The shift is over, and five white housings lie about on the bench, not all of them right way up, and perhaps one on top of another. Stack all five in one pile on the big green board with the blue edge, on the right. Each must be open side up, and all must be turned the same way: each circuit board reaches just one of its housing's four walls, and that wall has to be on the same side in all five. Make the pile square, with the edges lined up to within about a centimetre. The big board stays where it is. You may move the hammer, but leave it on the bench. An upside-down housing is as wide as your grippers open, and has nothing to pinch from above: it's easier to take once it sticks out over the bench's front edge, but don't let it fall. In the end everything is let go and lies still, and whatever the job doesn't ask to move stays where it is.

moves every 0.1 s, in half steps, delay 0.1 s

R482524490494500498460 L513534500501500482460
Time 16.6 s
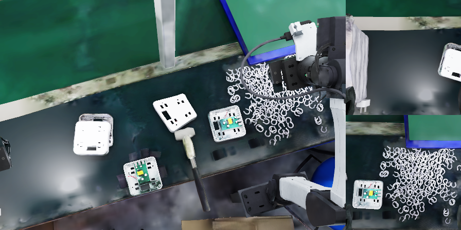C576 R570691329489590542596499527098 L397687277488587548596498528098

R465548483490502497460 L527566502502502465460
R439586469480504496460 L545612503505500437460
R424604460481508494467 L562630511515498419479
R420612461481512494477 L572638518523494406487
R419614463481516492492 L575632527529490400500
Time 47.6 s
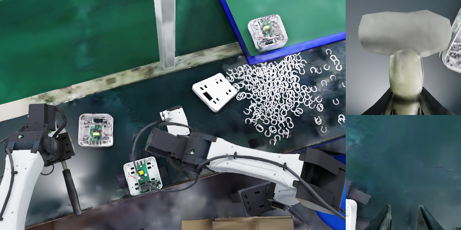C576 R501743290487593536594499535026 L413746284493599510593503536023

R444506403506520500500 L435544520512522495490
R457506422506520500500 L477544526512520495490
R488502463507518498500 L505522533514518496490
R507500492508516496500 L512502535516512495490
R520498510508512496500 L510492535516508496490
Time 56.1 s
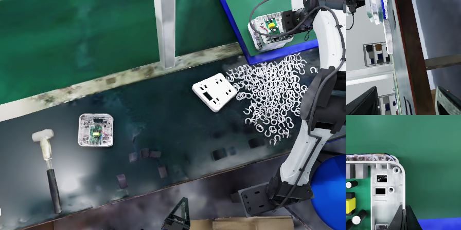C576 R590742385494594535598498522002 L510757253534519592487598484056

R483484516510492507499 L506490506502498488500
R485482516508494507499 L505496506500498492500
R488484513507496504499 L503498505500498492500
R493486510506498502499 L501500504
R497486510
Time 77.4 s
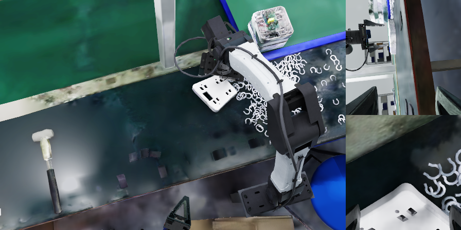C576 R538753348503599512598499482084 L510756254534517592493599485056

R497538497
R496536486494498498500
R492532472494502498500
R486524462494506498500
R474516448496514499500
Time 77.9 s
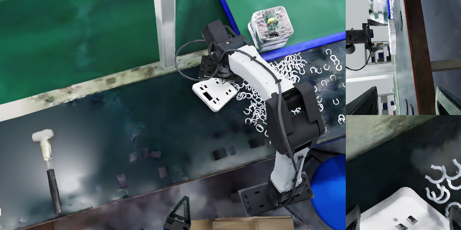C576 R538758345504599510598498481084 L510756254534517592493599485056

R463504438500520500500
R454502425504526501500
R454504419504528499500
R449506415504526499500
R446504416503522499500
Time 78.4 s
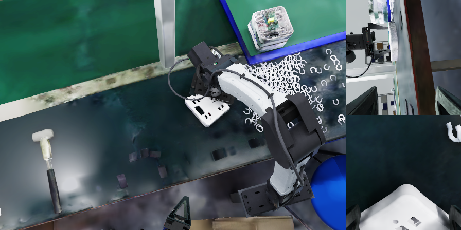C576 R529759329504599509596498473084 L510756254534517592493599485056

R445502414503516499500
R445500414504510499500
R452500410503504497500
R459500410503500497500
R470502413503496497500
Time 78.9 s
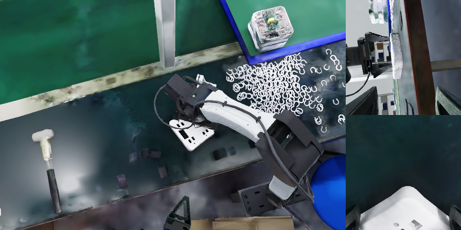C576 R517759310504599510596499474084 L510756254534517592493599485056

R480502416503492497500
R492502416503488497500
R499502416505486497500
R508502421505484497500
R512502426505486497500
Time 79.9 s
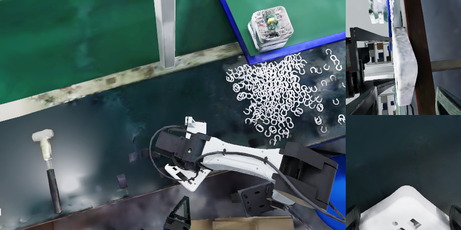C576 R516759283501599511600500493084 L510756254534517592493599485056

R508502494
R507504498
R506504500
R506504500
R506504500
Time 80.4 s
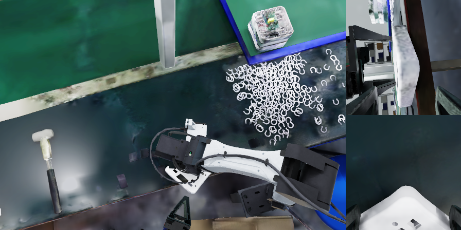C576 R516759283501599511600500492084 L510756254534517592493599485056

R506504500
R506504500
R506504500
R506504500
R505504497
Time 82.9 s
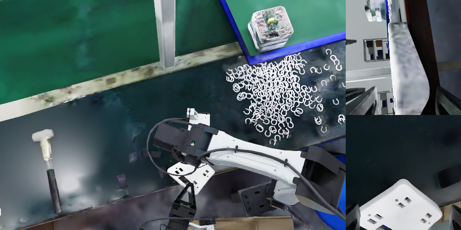C576 R518743286506599512600495493084 L514757263531518593493598484056

R488484505502500507500 L511500499
R491488501502500507500 L509500499
R494494500 L504502499
hold
hold
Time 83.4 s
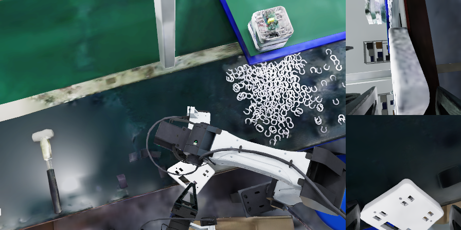C576 R517741287503599513600498493084 L515758263533518593492598484056

hold
hold
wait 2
R512488523500504519460 L500498500500500500460
R526472546503510539460 L500498500500500500460
R549448580518512564461 L500498500500500500462
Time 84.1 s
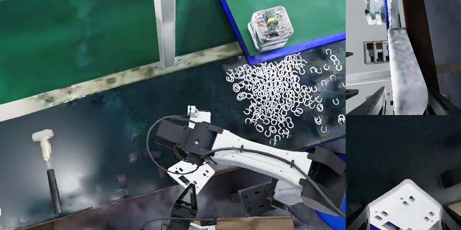C576 R517740289498599513600503491055 L515757263533517593493598484032

R558432597532510579481 L498504499499500502476
R552426608552504581490 L494508498499500504477
R542424615569498576500 L494508498500502506478
R531424616586494560500 L494480500497500501490
R528418620598494549500 L494452500496500499490
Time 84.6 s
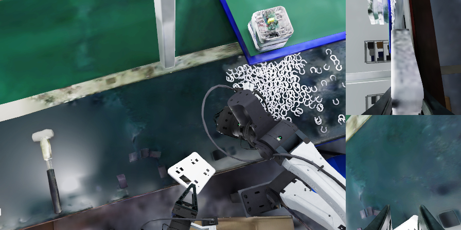C576 R535728310457578545582555484027 L516756263533516593494599485023

R519418608589492532500 L494432519485496468490
R516414599577492522500 L495424536475494438479
R498428566555490513500 L497426558469490411479
R489452536536488507500 L499428565465490397480
R485476516520488502500 L503428570465492391490
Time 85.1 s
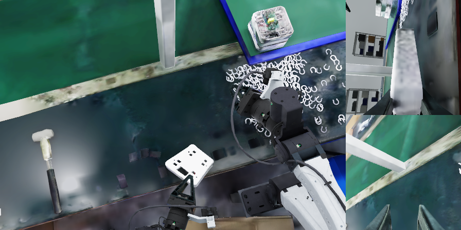C576 R541717327450549571574567507027 L513745272533519592524593472021

R487492509512492502500 L507424571464492384490
R490496505510494501500 L512420575468494381490
R492496506508496502500 L516416578468496379490
R494498505506496502500 L523408582471498376490
R497498503 L522400586472498374490
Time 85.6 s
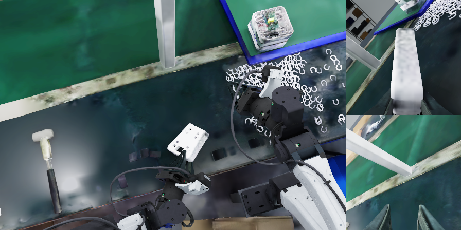C576 R539716327447546571573567512027 L510739289535519592575554460021

L523396587474500373490
L521392588477502371490
L520390590479504372490
L520392590479506372490
L520396590479510376490
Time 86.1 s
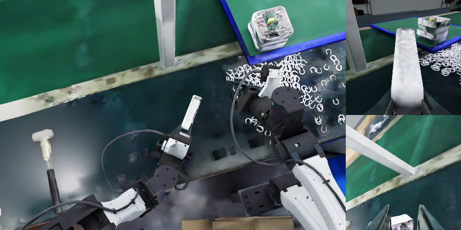C576 R539716328446544571573567514027 L509727309538509592592485463021

L518406589480514381490
L518422570488514410490
L518432551494512438490
L520442523502510461490
L519452508505508476490
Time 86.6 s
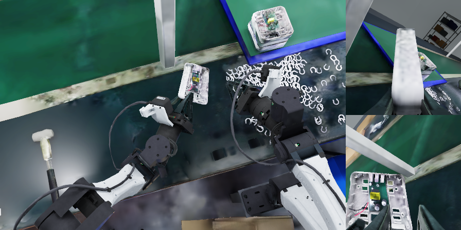C576 R539716328446544571573567514027 L510719323542500591573440466021

L514464502507506485490
L510468501507504490490
L510466503509502490490
L508464502509502490490
L507466504509500490490
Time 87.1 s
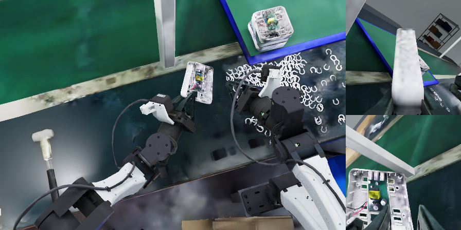C576 R539716328446544571573567514027 L511718323544500590570438466021

L504470501509500492490
L502478501506500494490
L501488498
L501494498
hold
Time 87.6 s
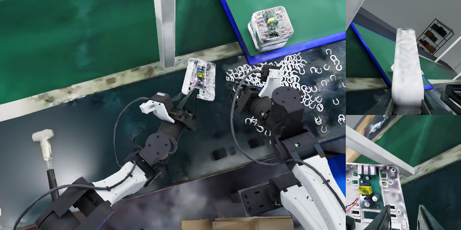C576 R539716328446545571573567514027 L512714323544495590568436463021

hold
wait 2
R487508507
R475518513503502499500
R459532523
R448534532506502500500
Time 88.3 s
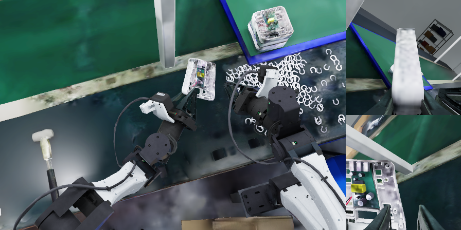C576 R536721328446548569574566513027 L512714323544495590568436463021

R457518537510504503500
R465502537513506506500
R476486530516506509500
R478484525515506507500
R486482517511504505500
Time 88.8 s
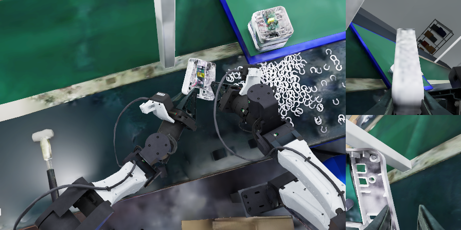C576 R530728332446549569575565512027 L512714323544495590568436463021

R490482514509504505500
R495482511509504505500
R495484509507502504500
R494486506505502504500
R494488505
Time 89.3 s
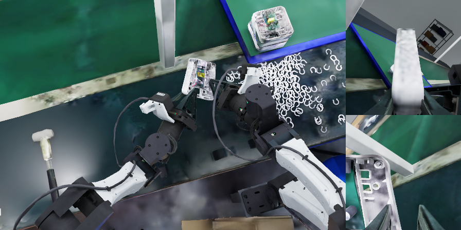C576 R529727333447546571574566513027 L512714323544495590568436463021

R494490505
R496492505
R497494503
R499496502
R499496502
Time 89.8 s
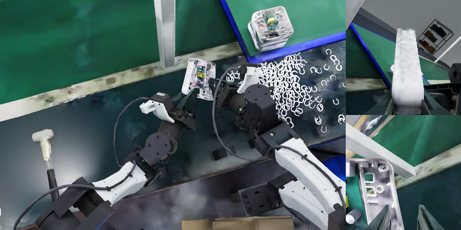C576 R528726333447545572574566514027 L512714323544495590568436463021

R499496502
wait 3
R500498500500500500474
R500496500502500501474
R500496500500500500491
hold
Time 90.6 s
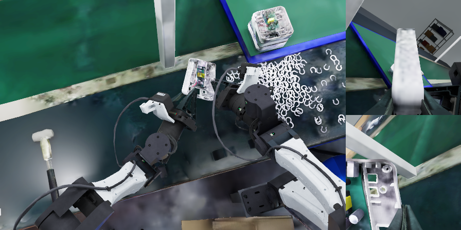C576 R528726333446545571574566514002 L512715323544495590568436463021

hold
hold
hold
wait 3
L500498500502500501536
L500498500502500501536
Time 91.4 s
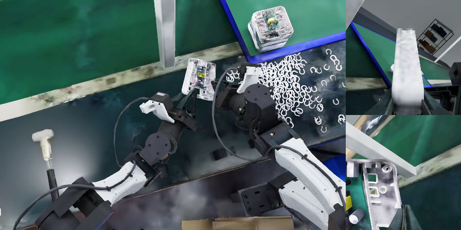C576 R528726333446545571574566514002 L512715323544495590567436464027

L500498500502500501529
R497496501
R497494501
R497494501
R496494501
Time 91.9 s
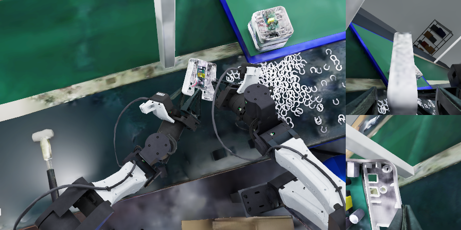C576 R529727333447546571575565513002 L512714323544494590567436463056

R496494501 L484504470
R496494501 L469506438
R515492528503498499499 L454510412
R530490553503498497499 L453502400
R568492586500498473499 L468494434
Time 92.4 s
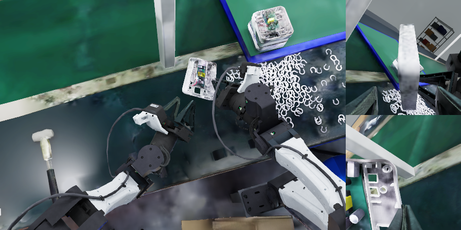C576 R530726335448546572574566512002 L507716314545496589568437463056

R591498599496496451499 L481496467
R605504599489488434499 L490500493
R610518590481482427499 L492510498
R614540579469476425499 L492512498
R617552569459474429499 L493514496
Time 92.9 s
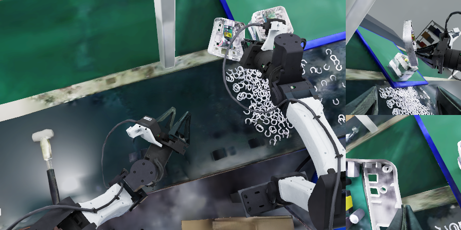C576 R551717361466556576590542510002 L505713308544493589567436462056

R613556562453470435499 L495514496
R611556555451468443499 L497510497
R602560544448468451499
R594566533446468456499
R580578518446468465499
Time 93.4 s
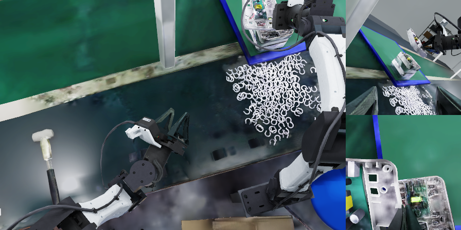C576 R578716386484577561598507517002 L504715308544494590568436463056

R570586509444468470499
R545594484451476481499
R523596465457482489499
R503582449464488495499
R498560460473492500499
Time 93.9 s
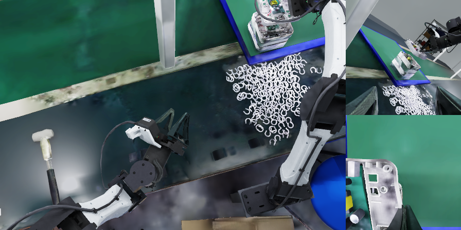C576 R588723391489588547596497529002 L504715308544494590568436463056

R495554467477494501499
R497552470479496502499
R496552472479498502499
R496552472479498502499
R498548474480498502499
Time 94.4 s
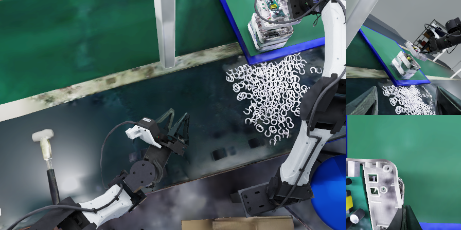C576 R587724390489589544595497530002 L504715308544494590568436463056

R498538480485498502499
R497522489491500501499
R499504496
R500494500
R499494502
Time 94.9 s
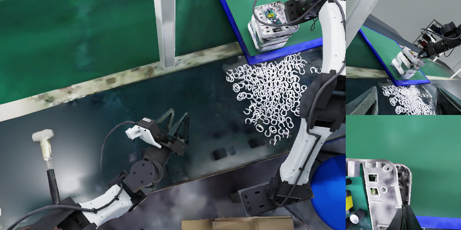C576 R587730387488592537595500531002 L504715308544494590568436463056

R499494502
R499494502
R499494502
R499494502
R499494502
R499494502
R499494502
R499494502
R499494502
R499494502
R499494502
R499494502
R499494502
R501502503
R501508503
R501514503
R501520503
R501516503
R503506503
R503502503
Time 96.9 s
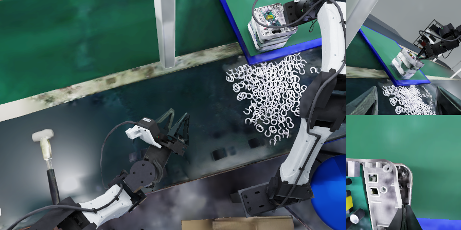C576 R587732387488592537595500531002 L504715308544494590568436463056

hold
hold
hold
hold
R501500498500498500525
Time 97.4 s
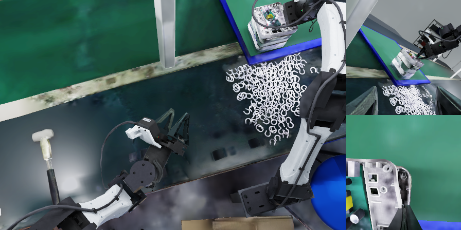C576 R587733388488592538595500531002 L504715308544494590568436463056

R501500496500498500525
R501500496500498500518
hold
R500492500
R497492501
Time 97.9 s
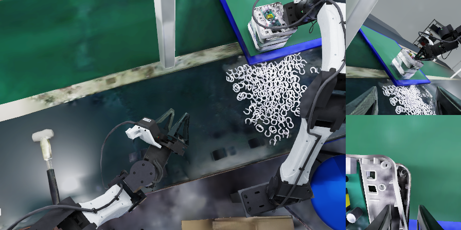C576 R588734387488592537595501531026 L504715308544494590568436463056

R497492501
R497468501
R497444501
R506408479
R512392455
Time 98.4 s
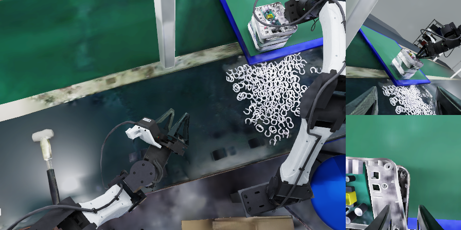C576 R588725388488590541595499531026 L504715308544494590568436463056

R516422428491500501500
R518444415489500501500
R509474436491500501500
R500502460489500501500
R495520484489498503500
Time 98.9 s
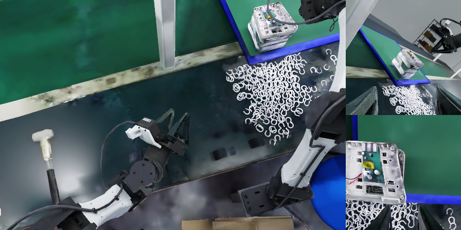C576 R591711378488590542595498531026 L504715308544494590568436463056

R496528492489498503500
R495526494491498503500
R497526497491500501500
R499526497491500501500
R498524499491500501500
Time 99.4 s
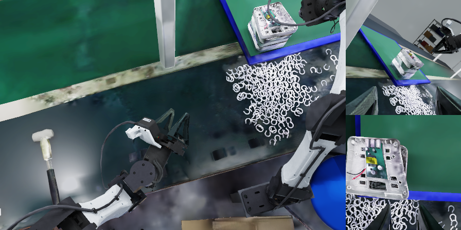C576 R591711377488591541595499531026 L504715308544494590568436463056

R500520500494500500500
R499516502
R499506502
hold
hold
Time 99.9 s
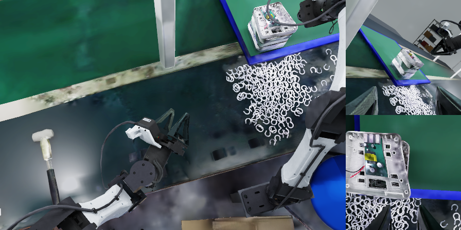C576 R591714376487592538595501531026 L504715308544494590568436463056

hold
hold
hold
R503498503
R503496503
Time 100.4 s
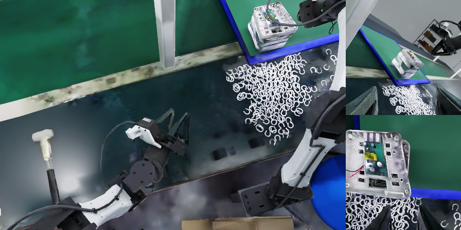C576 R591714376487592537595501531026 L504715308544494590568436463056

R503496503
R501496503
R501496503
hold
hold
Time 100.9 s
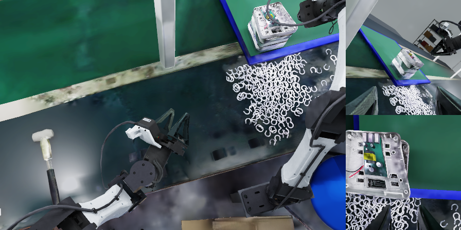C576 R591714376487592537595500531026 L504715308544494590568436463056

done
